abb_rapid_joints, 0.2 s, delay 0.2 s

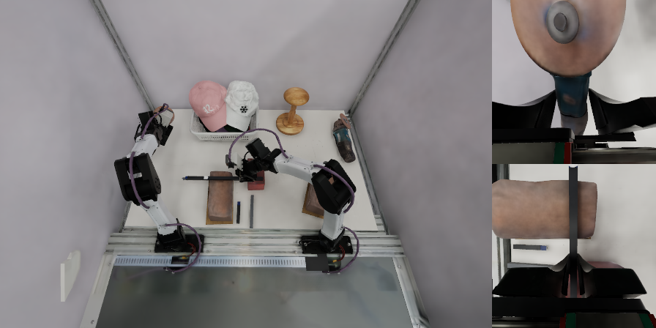R joints 43 107 73 -22 -33 -38, 268 53 83, -3 72 -70, 100 4 0, 14. L joints 15 107 77 -10 -3 40, 482 473 126, 73 25 -64, -16 -84 -52, 64. Camera -178 15 964, 51 2 -86, 1 -100 -1
T_ROB_R: MoveAbsJ [43.4,106.6,73.2,-22.2,-32.6,-38.0], vmax, fine, tool0;
T_ROB_R: g_MoveTo 13.9;
T_ROB_L: MoveAbsJ [14.9,107.0,77.1,-10.2,-3.3,40.4], vmax, fine, tool0;
T_ROB_L: g_MoveTo 64.2;

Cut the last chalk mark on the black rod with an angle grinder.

T_ROB_R: g_MoveTo 0.0;
T_ROB_L: MoveAbsJ [18.7,104.1,90.8,-34.3,10.6,30.0], vmax, fine, tool0;
T_ROB_L: g_MoveTo 23.2;
